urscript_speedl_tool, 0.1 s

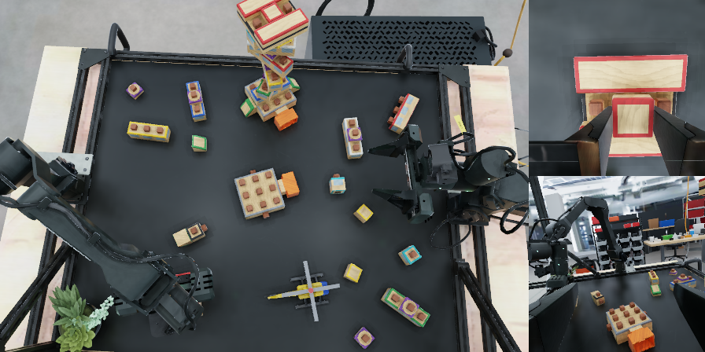R 211 750 229, -99 -10 4, 2 15 99, 80. L -195 909 -1, 3 99 -16, -98 0 -18, 31. Camera 959, 0 96 28, 100 0 0

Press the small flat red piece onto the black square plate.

speedl(in_tool([0.000, 0.000, 0.000, 0.00, 0.00, 0.00]), a=5) # right
rq_move(0) # right
speedl(in_tool([-0.005, -0.002, 0.021, 0.00, 0.00, 0.00]), a=5) # left
rq_move(255) # left
